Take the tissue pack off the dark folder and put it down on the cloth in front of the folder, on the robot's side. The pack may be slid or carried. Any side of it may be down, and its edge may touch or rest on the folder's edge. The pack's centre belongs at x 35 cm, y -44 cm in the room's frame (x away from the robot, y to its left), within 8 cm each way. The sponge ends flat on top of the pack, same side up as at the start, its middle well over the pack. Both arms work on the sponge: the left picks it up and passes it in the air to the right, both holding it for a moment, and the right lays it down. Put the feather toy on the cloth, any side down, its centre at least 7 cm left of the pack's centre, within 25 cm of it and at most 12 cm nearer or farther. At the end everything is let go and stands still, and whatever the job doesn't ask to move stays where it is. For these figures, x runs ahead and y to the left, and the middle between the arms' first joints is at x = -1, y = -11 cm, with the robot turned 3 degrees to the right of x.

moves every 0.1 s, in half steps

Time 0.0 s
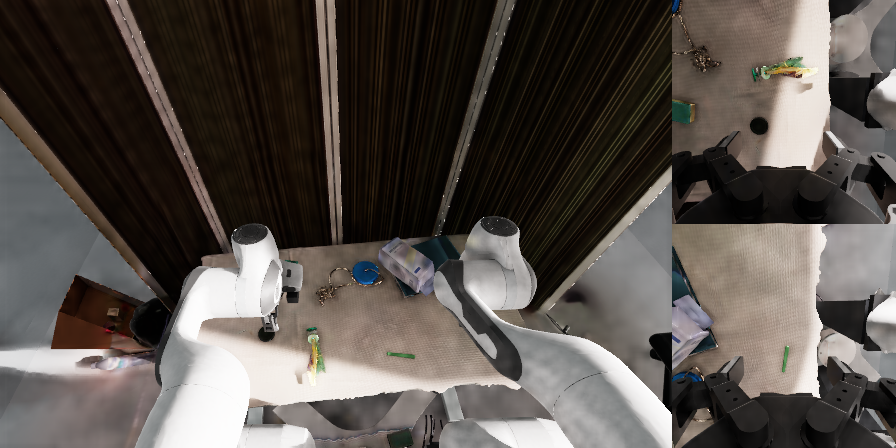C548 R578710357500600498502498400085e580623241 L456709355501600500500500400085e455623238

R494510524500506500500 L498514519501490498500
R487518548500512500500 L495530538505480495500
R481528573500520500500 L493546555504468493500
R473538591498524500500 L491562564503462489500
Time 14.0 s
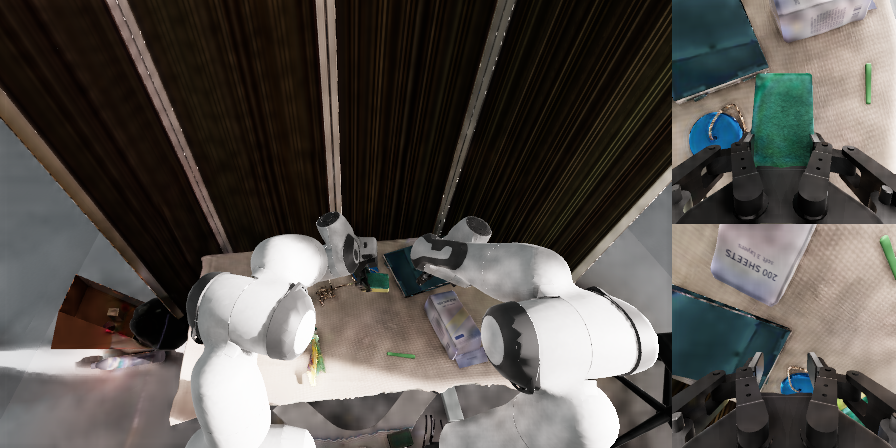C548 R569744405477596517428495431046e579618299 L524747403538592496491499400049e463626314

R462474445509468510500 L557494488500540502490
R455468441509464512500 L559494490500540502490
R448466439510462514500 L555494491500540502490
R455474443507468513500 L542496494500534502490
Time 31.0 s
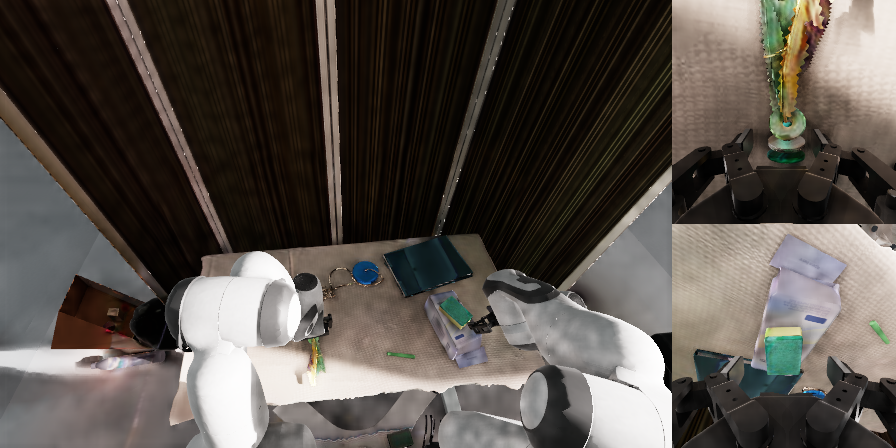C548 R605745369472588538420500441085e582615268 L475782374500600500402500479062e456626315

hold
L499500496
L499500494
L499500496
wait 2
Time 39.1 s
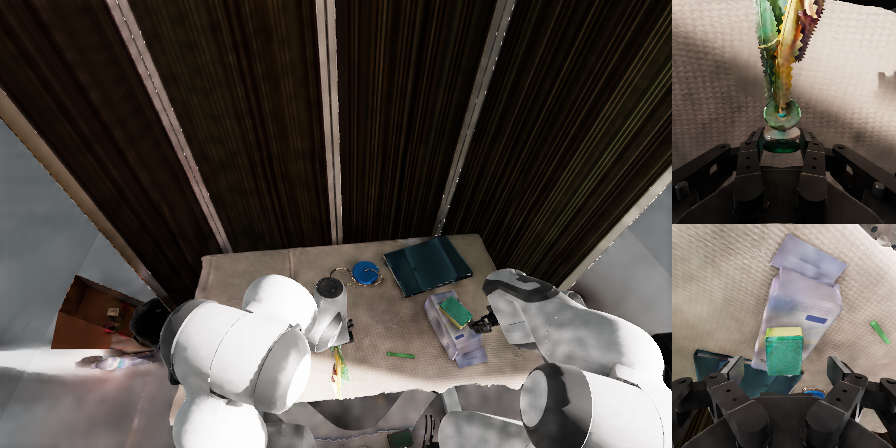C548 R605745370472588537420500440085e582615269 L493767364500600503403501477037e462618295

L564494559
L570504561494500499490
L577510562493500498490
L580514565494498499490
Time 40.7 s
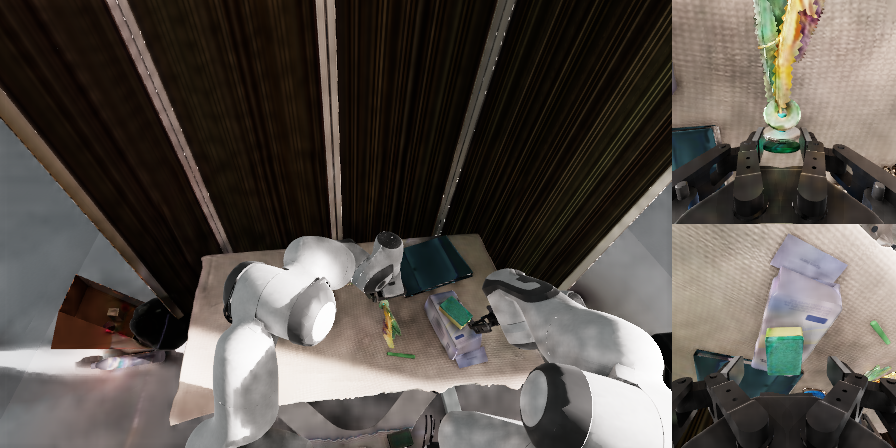C548 R605745370472588538420500440085e582615269 L535766400501600503403502477037e472636325

L545560551
L537560542
L522544532
L512538524
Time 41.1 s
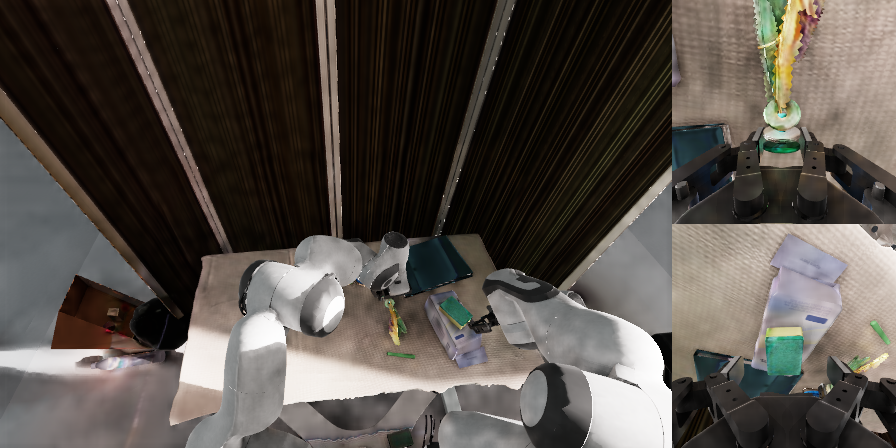C548 R605745370472588538420500440085e582615269 L541773405501600502403502477037e475643332

L504532517
L501530512
L500530510
L500528508
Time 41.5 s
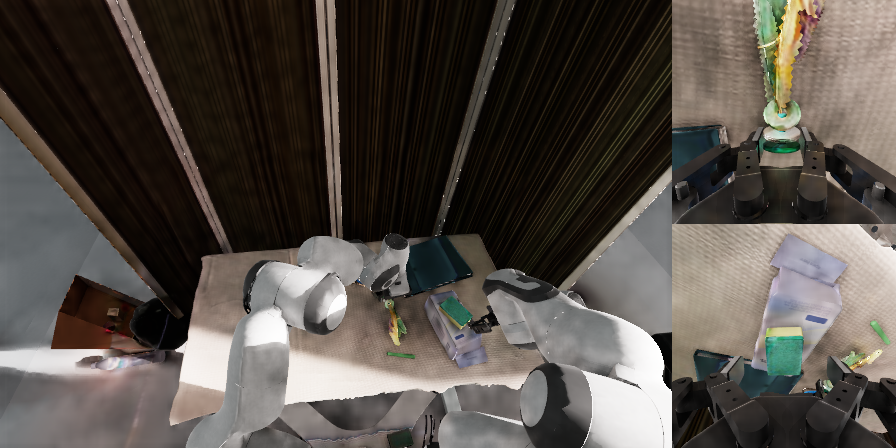C548 R605745370472588537420500440085e582615269 L541777405500600501403501476037e476646334

L502528510
L502526510
L502526510
L502520510
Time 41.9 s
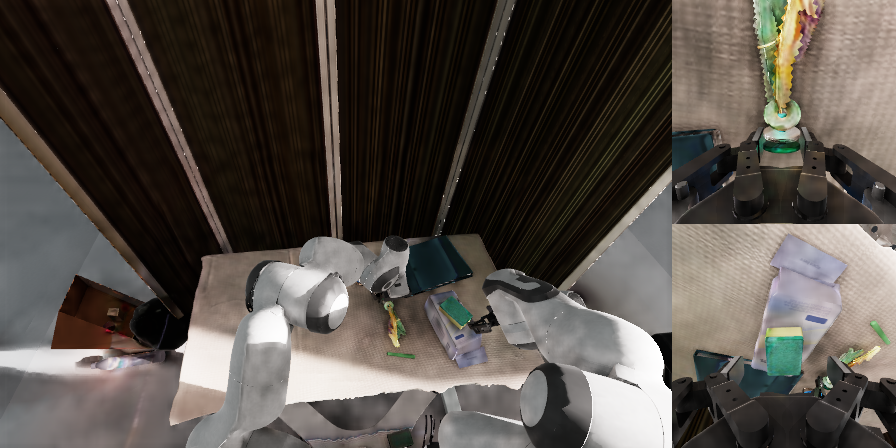C548 R605745370472588537420500440085e582615269 L540780405499600501403500476037e477648335

L505514511
L505510511
L505508511
L505508511
L502508510
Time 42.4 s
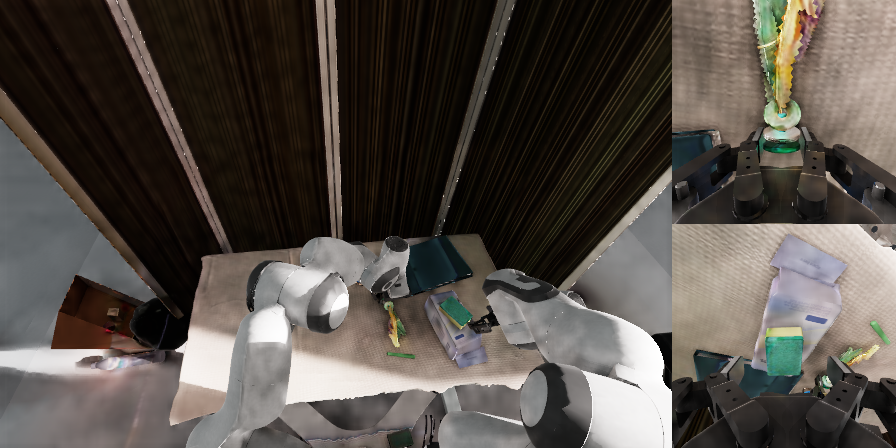C548 R605745370472588537420500440085e582615269 L541780406499600501403500476037e477648335

L502508510
L501506506
L501504504
hold
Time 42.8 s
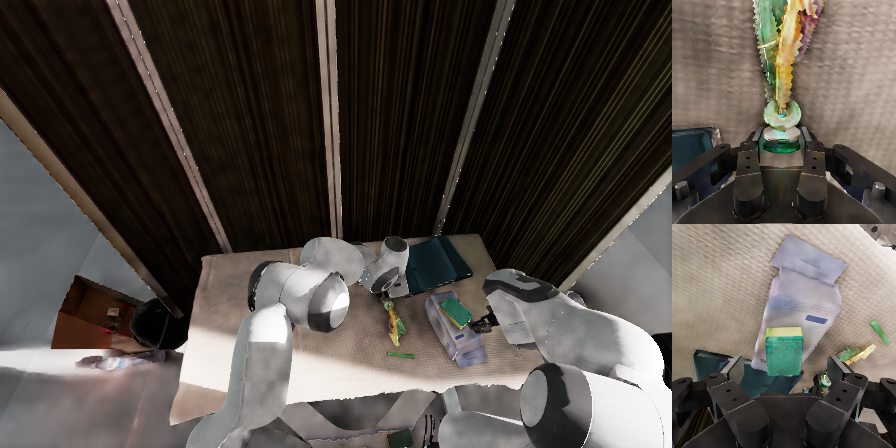C548 R605745370472588537420500440085e582615269 L541781407500600501403500476037e477649336

hold
hold
hold
L500498498500500500526
L500498498500500500526
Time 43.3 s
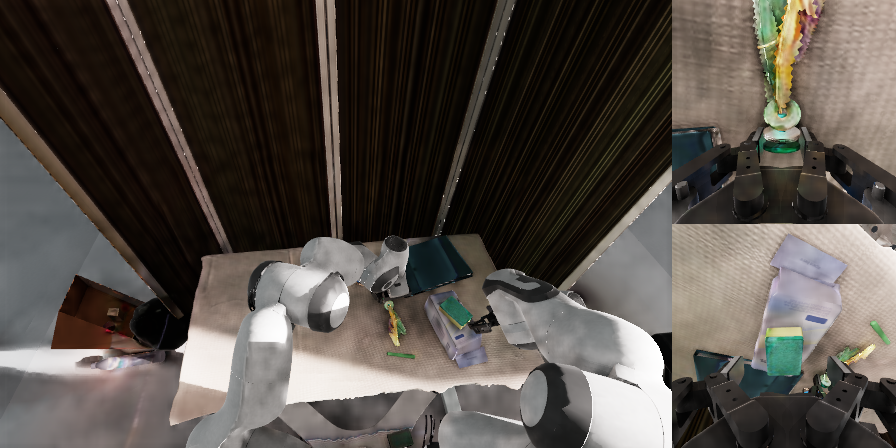C548 R605745370472588537420500440085e582615269 L541781407500600501403500476041e478649336

L500498498500500500526
L500498498500500500517
L500472498500500500508
L500446498
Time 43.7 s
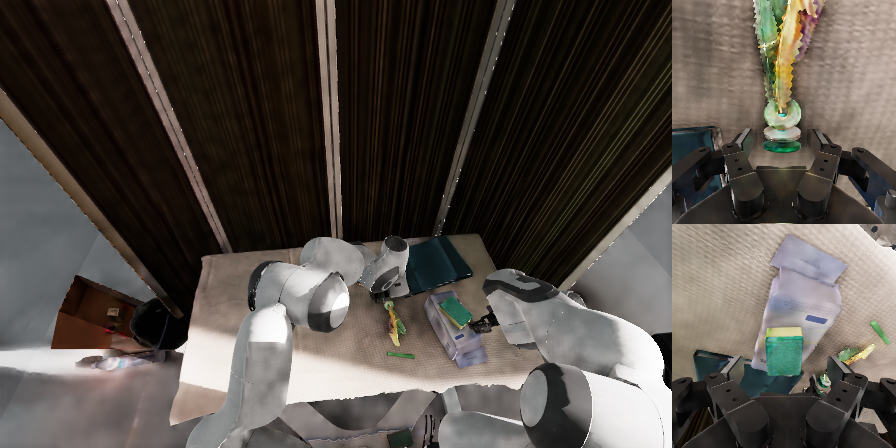C548 R605745370472588537420500440085e582615269 L541781407500600501403500476062e477649336

L499404496
L496368493
L492360485
L487368481494500501500
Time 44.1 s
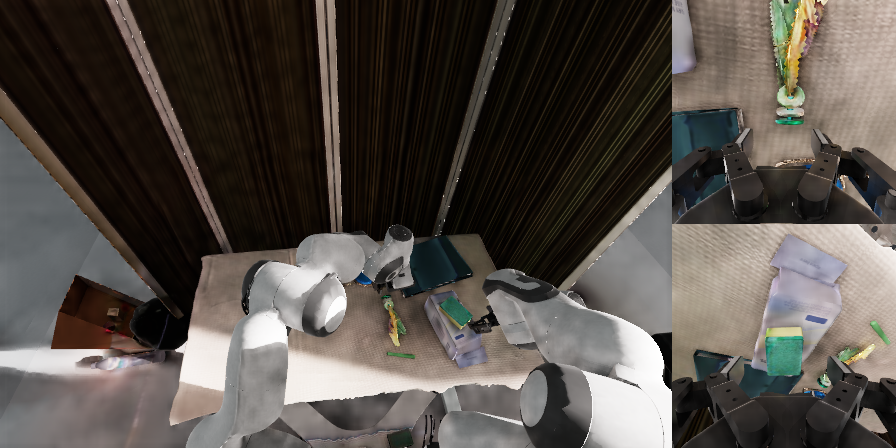C548 R605745370472588537420500440085e582615269 L543766410500600504403501476062e476643331

L484410477492502500500
L483450473490502500500
L485482471489502498500
L485496471489502498500
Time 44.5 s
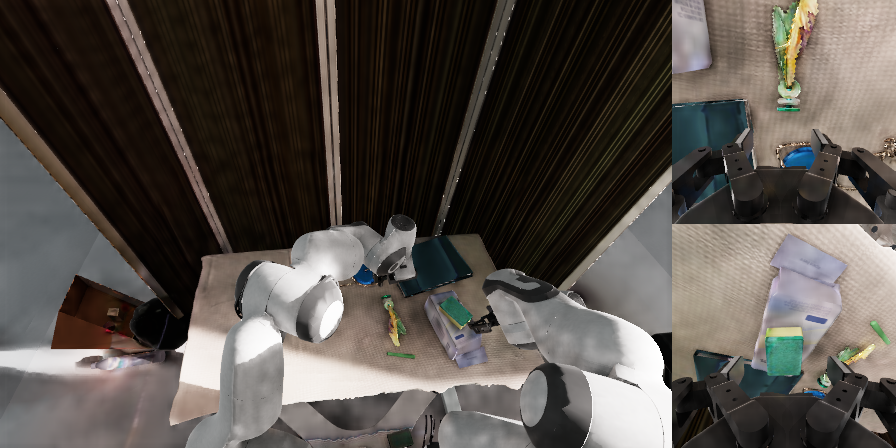C548 R605745370472588537420500440085e582615269 L542758410499600505403501476062e475639328

L487498470489502498500
L489496474491500498500
L490494478494500499500
L492490485
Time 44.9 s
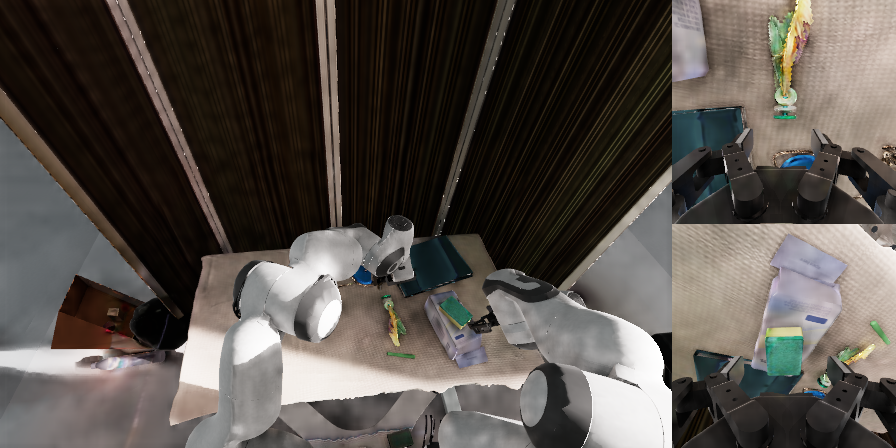C548 R605745370472588537420500440085e582615269 L542759407500600501403501476062e474639328

L493490489
L497492495
L498496499
hold
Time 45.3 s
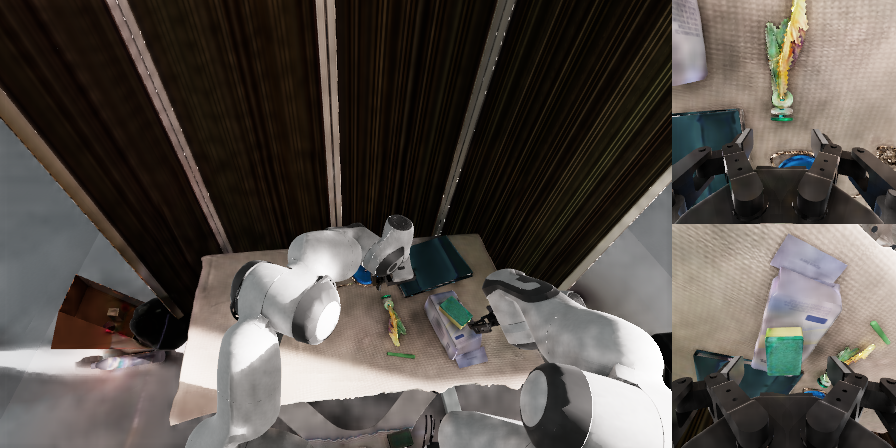C548 R605745370472588537420500440085e582615269 L541757406500600501403500476062e473637326

hold
L500504502
L501504504
L503502503
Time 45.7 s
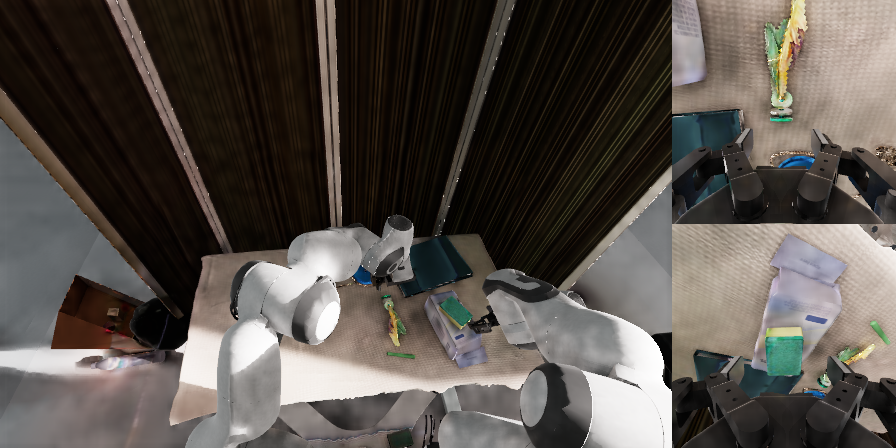C548 R605745370472588537420500440085e582615269 L541757406500600501403500476062e473637326

L503502503
L503502503
L503502503
L503502503
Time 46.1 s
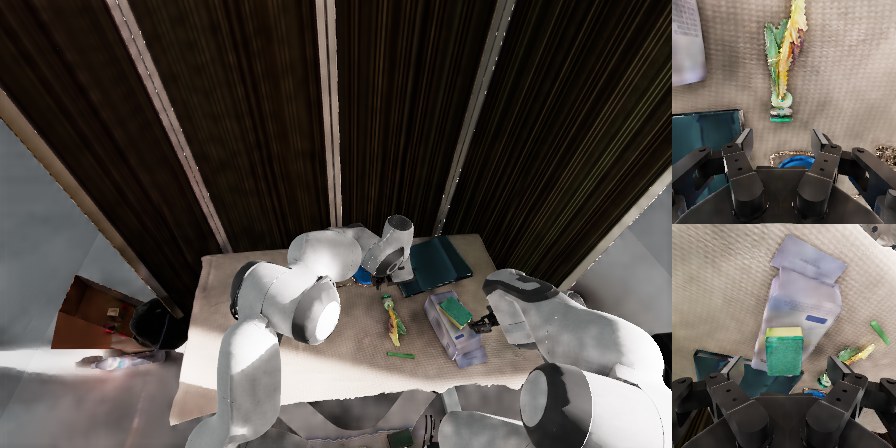C548 R605745370472588537420500440085e582615269 L541757406500600501403500476062e473637326

L503502503
L503502503
L503502503
L503502503
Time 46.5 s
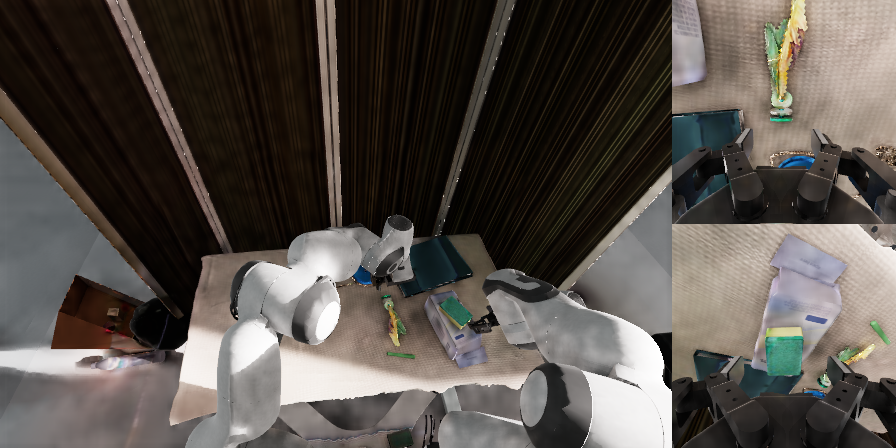C548 R605745370472588537420500440085e582615269 L541757406500600501403500476062e473637326

L503502503
L503502503
L503502503
L503502503
L503502503
L503502503
done
